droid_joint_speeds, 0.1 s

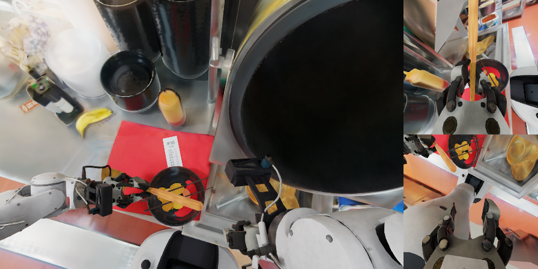R joints -85 69 129 -116 90 18 68, 241 -67 412, -6 26 -96, 38 -88 -27, 62. L joints 4 8 31 -124 70 -14 40, 266 178 218, 33 -93 -19, -89 -24 -38, 12. Camera 256 17 872, 30 9 -95, 27 -96 0

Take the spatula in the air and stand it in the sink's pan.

[-0.48, 0.23, 0.24, 0.22, -0.13, -0.46, -0.03, 0.49, -0.26, -0.84, -0.28, 0.08, -0.03, -0.36, -0.01, 1.00]
